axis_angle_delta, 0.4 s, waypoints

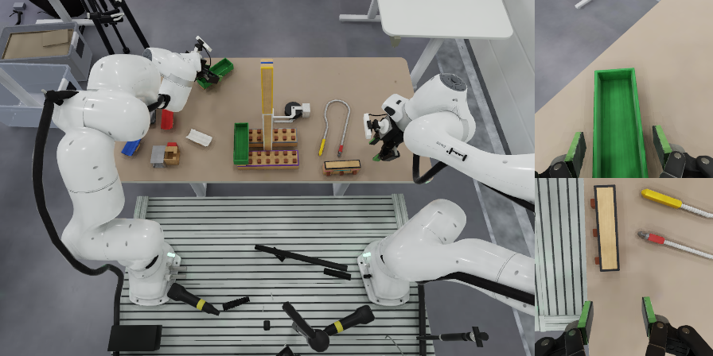R 324 -357 118, -1 26 -97, 100 6 0, 54. L 745 228 32, 49 -51 -71, -72 -69 0, 74. Camera -192 -1 1043, 41 1 -91, 0 -100 -1

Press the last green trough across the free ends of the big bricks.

right position: 0.0 0.0 0.0; rotation: -0.83 -0.44 0.35 0.1; gripper: 5.4
left position: 0.6 -0.5 -0.9; rotation: -0.24 -0.52 0.82 0.5; gripper: 3.4
